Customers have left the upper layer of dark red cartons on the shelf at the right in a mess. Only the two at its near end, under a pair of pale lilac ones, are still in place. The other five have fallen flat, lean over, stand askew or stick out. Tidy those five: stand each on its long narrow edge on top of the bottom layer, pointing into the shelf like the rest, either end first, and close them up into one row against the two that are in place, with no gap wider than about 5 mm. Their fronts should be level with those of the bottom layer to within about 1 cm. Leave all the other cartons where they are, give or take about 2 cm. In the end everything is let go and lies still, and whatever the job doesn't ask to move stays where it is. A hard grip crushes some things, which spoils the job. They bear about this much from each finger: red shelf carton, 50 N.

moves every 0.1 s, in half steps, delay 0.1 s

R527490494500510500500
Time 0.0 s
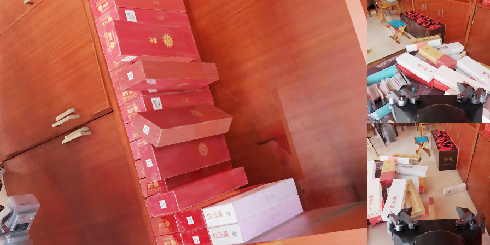C541 R575719320473559576595502532090e576673175 L415716319522557579597499474090e417669170

R557480490502520500500
R569476486502524498500e489470476
R569476486502524498500e499460476
R566476484502522498500
R567474486502524498500
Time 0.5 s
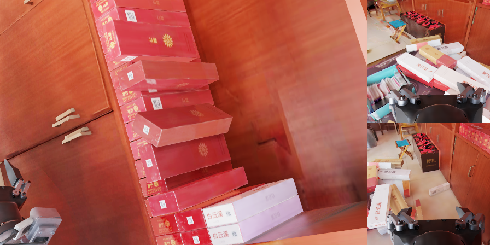C541 R593713317491558581599502510090e573669171 L415716319522557579597499474090e417669170

R569476486502526498494e497474484
R567472488502524498494e507466484
R564478483500522498495
R565474487502522498500
R569474486502524498500e503484493
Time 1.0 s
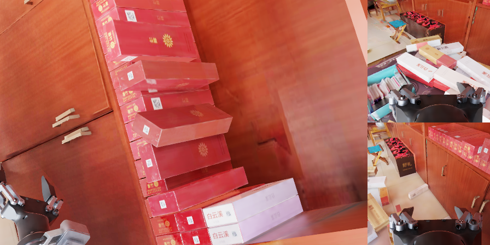C541 R608708314508557582600501490084e571666169 L415716319522557579597499474090e417669170

R567472488502524498500e514474491
R564478485502522498500
R567476486502524498500
R569476488502526498500e513496501
R567474490504524497493e525486501
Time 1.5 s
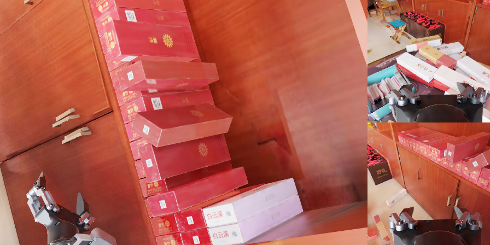C541 R626701311527555579594500467084e572666169 L415716319522557579597499474090e417669170

R567480488500522498493
R565482489502524500500
R566478493504524497500e527502511
R570482492502526500500e538490508
R563486491500522498500
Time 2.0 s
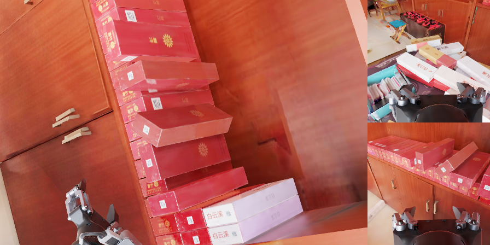C541 R643696308545554571585500447077e577667172 L415716319522557579597499474090e417669170

R564488493502522498495
R569488496504526497495e539506523
R561490498504522499500e548486515
R557500498500522500500
R569502498500528498500
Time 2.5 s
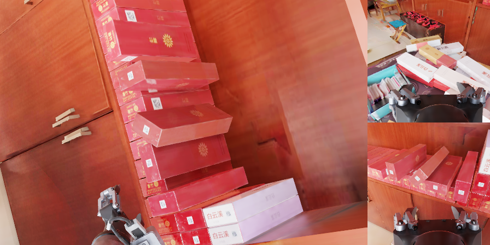C541 R660694306561552560571499429073e587668177 L415716319522557579597499474090e417669170

R552500506502520500500e550492526
R552506506502522500500e558474523
R559514500500524498500
R550514506502520500500
R527508505502512500500e536476515
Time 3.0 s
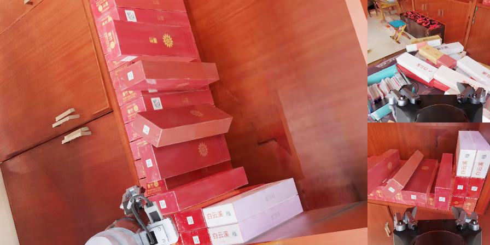C541 R675695307573550547554500416073e599668185 L415716319522557579597499474090e417669170

R522506506502510500494e539464510
R526510499498510500494
R527508501498510500495
R523504503500510500500
R517504505502508500500e519490512
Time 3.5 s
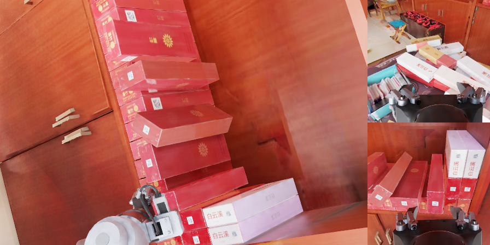C541 R680697307577550540547500411067e605666189 L415716319522557579597499474090e417669170

R513504501e516486507
R512504500498504500500
R512504500500506500500
R511500504
R511504502500504500500
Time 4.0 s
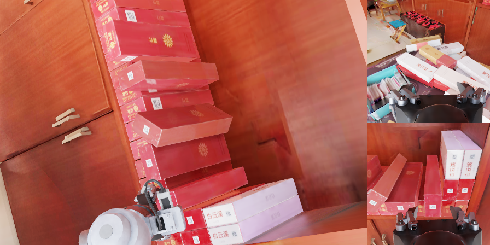C541 R683697308579549537542500409066e608665192 L415716319522557579597499474090e417669170

R508500500
hold
hold
hold
R525512513
R548526525
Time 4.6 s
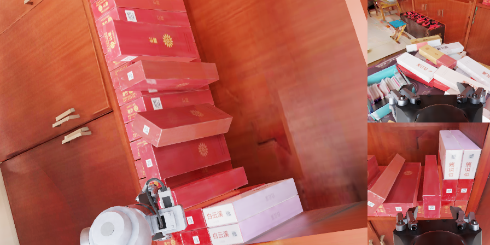C541 R687699310579549537542501409066e610665195 L415716319522557579597499474090e417669170

R545526521
R547528519
R554532526
R537524513
R533522510
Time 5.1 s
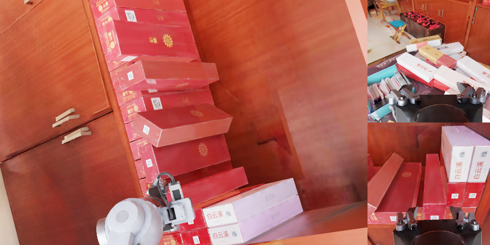C541 R697705314579550536541500409066e615665201 L415716319522557579597499474090e417669170

R536522517
R531518512
R515510503500500500460
R502502502500500500460
R500500500500500500460
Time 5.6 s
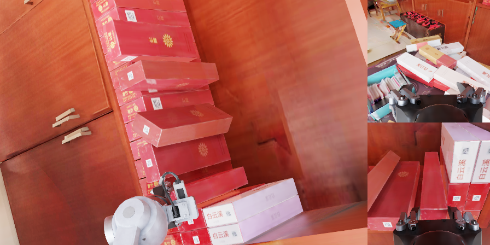C541 R703708317579550536542501409047e617665204 L415716319522557579597499474090e417669170

R500500500500500500460
R500500500500500500460
R500500500500500500460
R511494506
R520490508
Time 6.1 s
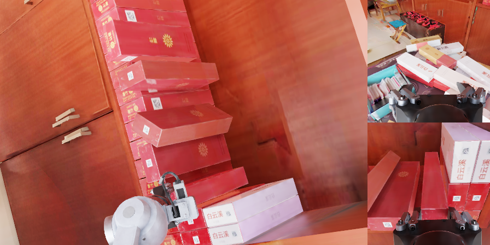C541 R703708317579550536541500409046e618664205 L415716319522557579597499474090e417669170

R520488508
R520490508502502500490
R518492509
R516492509
R514494507
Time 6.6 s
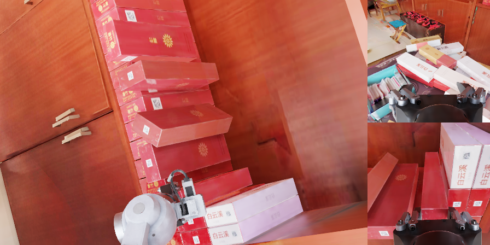C541 R708708318579550535541501409046e619664207 L415716319522557579597499474090e417669170

R512494508500502498490
R512494508
R512492508
R511494506e499508506
R505494505e499508504
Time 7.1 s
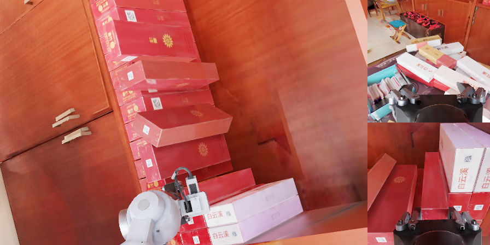C541 R710707319579550534540500408046e620663209 L415716319522557579597499474090e417669170

R501494504
R500494502
R500494502
R500494502
R502496502
R502496502
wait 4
R501504496
R505508493
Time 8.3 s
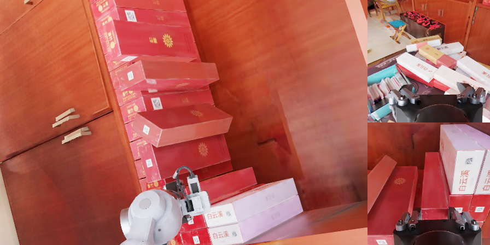C541 R711707320580549535540500408046e620664209 L415716319522557579597499474090e417669170

R505510487
R505510483
R503506487500500500514
R501504494500500500514
R501504496500502500511
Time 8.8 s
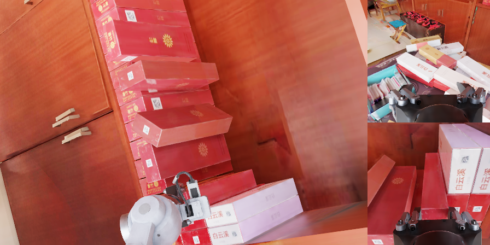C541 R712707318580549535540501408056e620664208 L415716319522557579597499474090e417669170

R497510495
R495512495
R497510496
R497510496
R475514489
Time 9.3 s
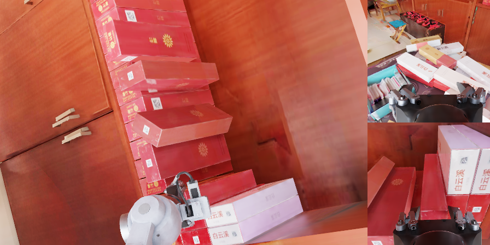C541 R712708318580549535540501408059e619665207 L415716319522557579597499474090e417669170

R453520481
R441522482
R441518482
R464510493500498500468
R487504505500498500468
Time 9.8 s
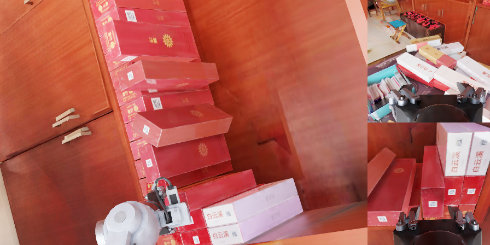C541 R700712313580549535540501408041e615667203 L415716319522557579597499474090e417669170

R504498507500500500478
R510498508500500500494
R527498513
R539502519
R547500519
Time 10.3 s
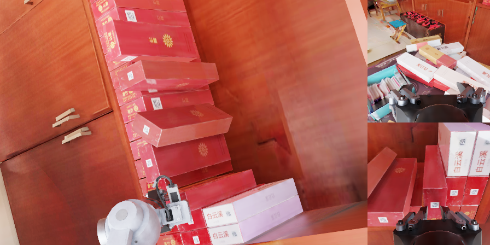C541 R706712316580549535540501408027e617666205 L415716319522557579597499474090e417669170

R546500517
R538498515
R527500511
R502496502e496510501
R482490493e487512488
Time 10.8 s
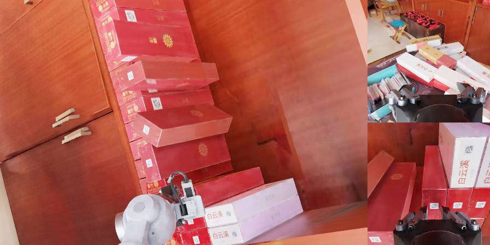C541 R712712318580549535540500408027e619665209 L415716319522557579597499474090e417669170

R483492495
R476482493
R462474483
R472480492
R490492500
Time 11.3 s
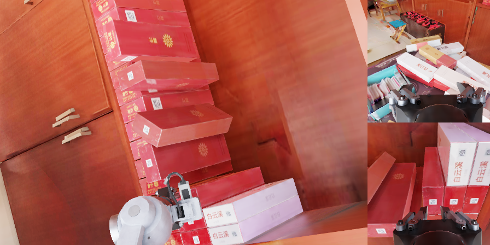C541 R705707316580549535540501408027e616668206 L415716319522557579597499474090e417669170

hold
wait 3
R475502515513500501506
R447502531527502505506
R455504528521500504500
R455502532521500502507
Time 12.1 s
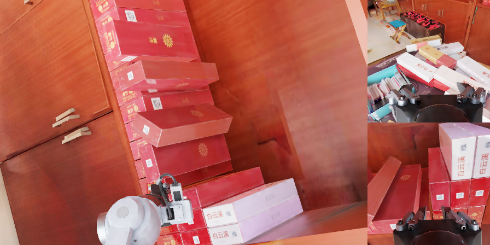C541 R698708319579546540539512409032e613672204 L415716319522557579597499474090e417669170

R447500540529502502506
R455506532519500504500
R460502535519502504508
R454500544529504502507
R459506537521500504505
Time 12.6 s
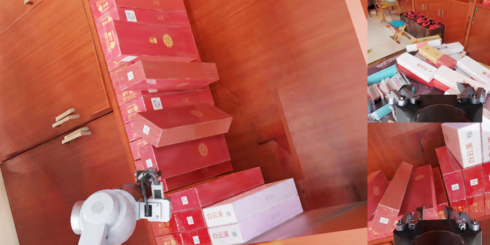C541 R687709329579538548536534413044e607680206 L415716319522557579597499474090e417669170

R459506541519500504507
R458498552527502503507
R460506543521500504505e472542524
R464504542521502504508e471542526
R465502548523502503506
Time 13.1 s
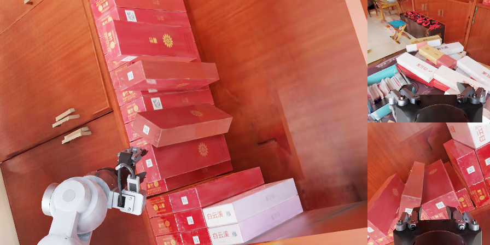C541 R678709338580531552533550420053e602689210 L415716319522557579597499474090e417669170

R465506546521500504500
R481502524513502501500
R484502520508502500507
R484500524510502500507
R482504524511500502505
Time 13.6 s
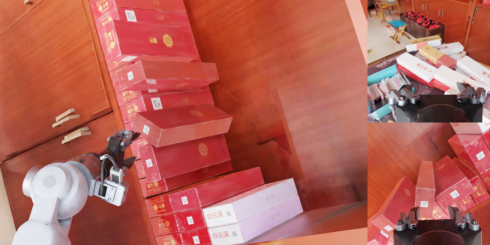C541 R672710346580525555531561427062e597695215 L415716319522557579597499474090e417669170

R486502519509500502500
R489500515508500500500
R491500514506500501500
R492502512504500501500
R494500511506502501500
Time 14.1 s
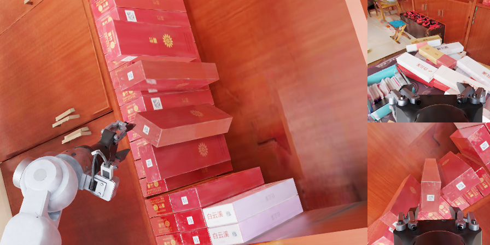C541 R669711349579523556530566431063e595698218 L415716319522557579597499474090e417669170

R494500509
R492500510504500499500
R495498507
R497502505
hold
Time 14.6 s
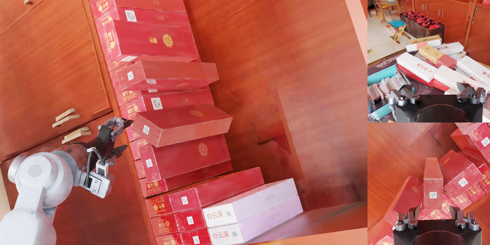C541 R668711350580521557530567432063e594699220 L415716319522557579597499474090e417669170

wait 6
R524508518
R548516533
R544514528
R544514528
R550516535
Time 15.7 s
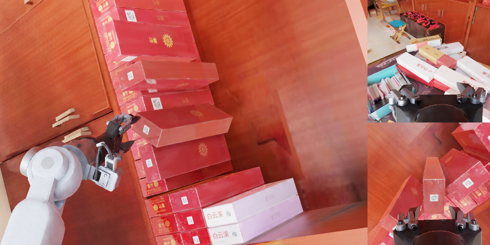C541 R678714358580521557530567433063e597699228 L415716319522557579597499474090e417669170

R554514534
R547516529
R533512520e502504530
R514506507500500502460e497504513
R504502499500500502460
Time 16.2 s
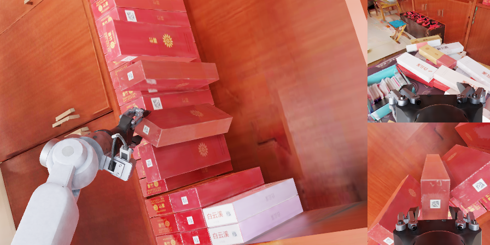C541 R685716363580521557530568433049e599699235 L415716319522557579597499474090e417669170

R502500500500500500460
R502498500500500500460
R502498500500500500460
R502498500500500500460
R505492503487500495490
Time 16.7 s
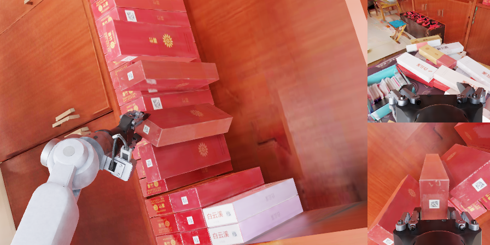C541 R686716363579521557530568433047e600699235 L415716319522557579597499474090e417669170

R506486507473500489490
R506488511471500488490
R503494514470500486490
R505496513470500486490
R507496515470498486490
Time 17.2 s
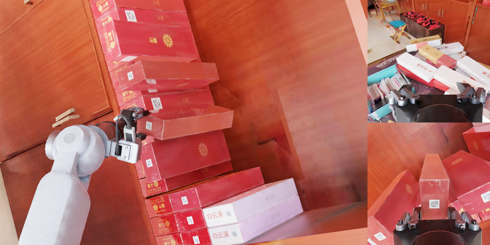C541 R687716365582527550535544417047e606694240 L415716319522557579597499474090e417669170

R507496513470498486490
R507498513472500485490e512488530
R504494509484500491490e504496520
R506494509484500493490
R510496508477500488490
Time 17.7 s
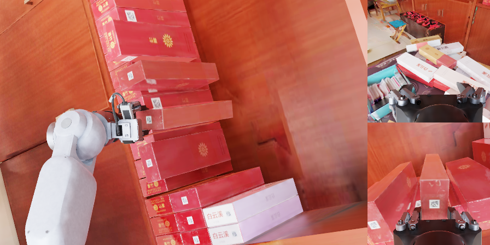C541 R688717367585530544539520410047e609691246 L415716319522557579597499474090e417669170

R506496507484500491490
R506496507484500491490
R508496509475500489490
R507496507484500491490
R505494503
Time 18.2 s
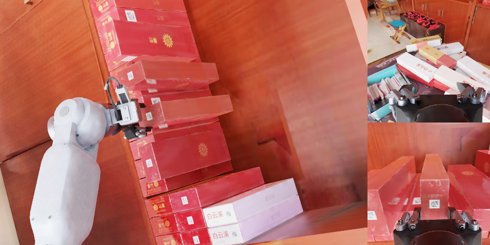C541 R689718368587531538540501408047e612689250 L415716319522557579597499474090e417669170

R502494502
R502492502
R502492502
R502492502
R502492502
R502494502
R502496500
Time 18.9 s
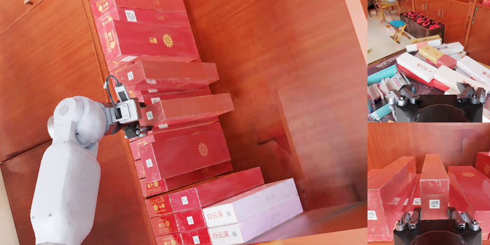C541 R690718368587530538540501408047e612689251 L415716319522557579597499474090e417669170

hold
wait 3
R498506500
R498512500
R498512500498500500514
R496508503498498500514
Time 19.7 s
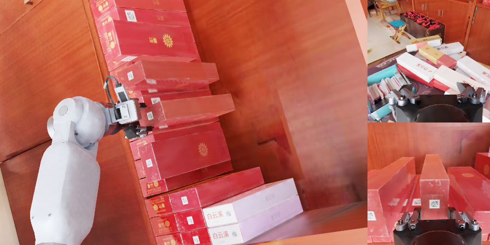C541 R690718368588530538540500408052e612689251 L415716319522557579597499474090e417669170

R496504503500498502511
R496508501
R498510498
R498510498
R498510498
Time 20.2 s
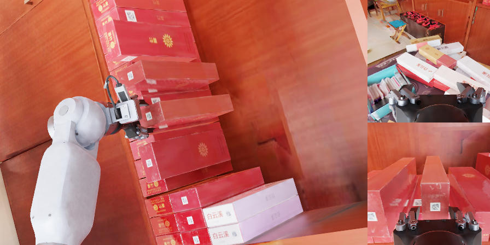C541 R690718368587530539540501408059e612689250 L415716319522557579597499474090e417669170

R476498491497500505500
R453488481495500507500
R441478482498500509500
R441480480498500509500
R465486491499498504467
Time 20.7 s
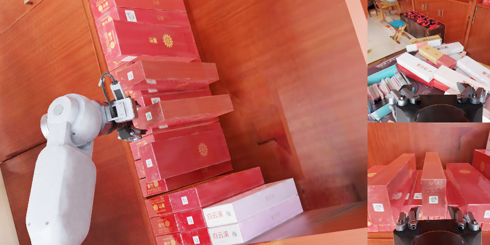C541 R680716364586536537539500408059e611689248 L415716319522557579597499474090e417669170

R490494500500498502467
R504500501500500500478e495506503
R509498504500500500495e495506505
R525502511
R542498518
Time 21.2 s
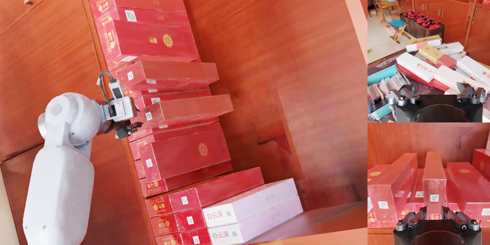C541 R682715365585537538541500409027e611689248 L415716319522557579597499474090e417669170

R551498518
R549500519
R537500513
R526500509
R502496500
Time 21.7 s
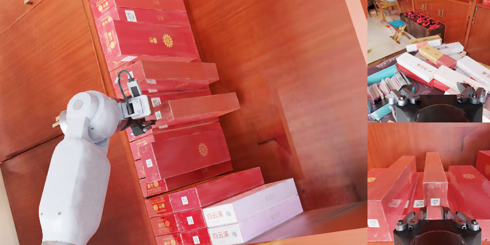C541 R690715369585537538540500408027e613688252 L415716319522557579597499474090e417669170

R482492491
R482494493
R485496495
R484496493
R483496495
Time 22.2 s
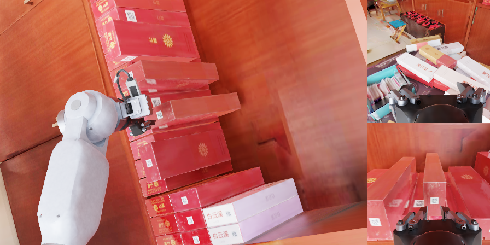C541 R687713367585537537540500408027e612688250 L415716319522557579597499474090e417669170

R485496495
R489496494
R489498496e491510496
R489498496e489510498
R489498494
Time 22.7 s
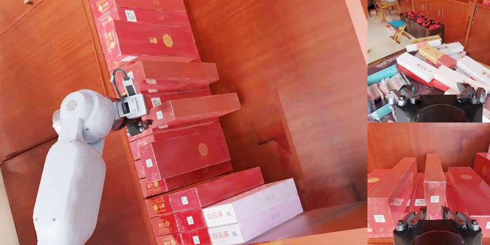C541 R684712366585537538540500408027e612689249 L415716319522557579597499474090e417669170

R493496495
R496500499
hold
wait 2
R486502482516500507500
R475504466530500514500
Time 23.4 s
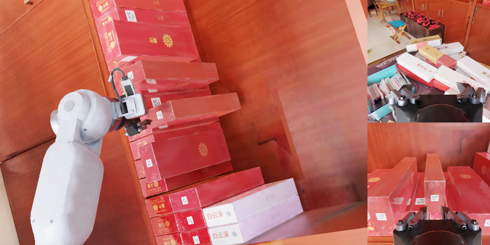C541 R682712364584537540540509409027e609691244 L415716319522557579597499474090e417669170

R471506459534500515509
R471502459536500515509
R471502459536498515511
R473502459536498515507
R481502457534500515509
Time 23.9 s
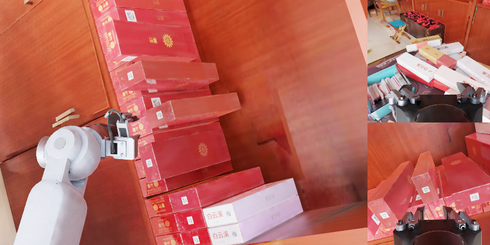C541 R675713355578534552538540417040e601696228 L415716319522557579597499474090e417669170

R485502458534500515506
R494500460536500515509e440524447
R498504462536500515506e437522454
R504504460534502515509
R508502462534502515506
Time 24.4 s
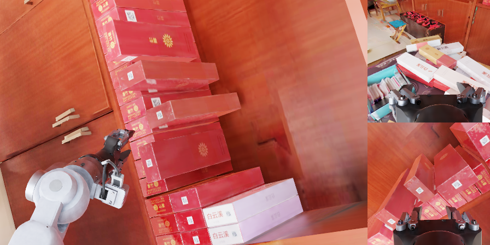C541 R672714345573526563529572437053e586701214 L415716319522557579597499474090e417669170

R513502463536500515509
R517506462533502514506
R523510461531502514508
R523508465534500515506
R527508462534502515509
